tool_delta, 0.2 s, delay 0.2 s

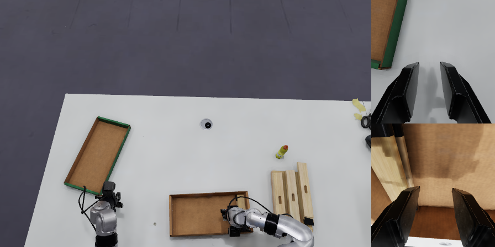R 150 1103 171, 1 97 23, -100 1 -3, 37. L -286 1069 237, 3 84 54, 100 0 -6, 24. Camera 1137, -2 89 45, 100 2 0

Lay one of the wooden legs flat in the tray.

R487498439491506528501 L500500500500500500499
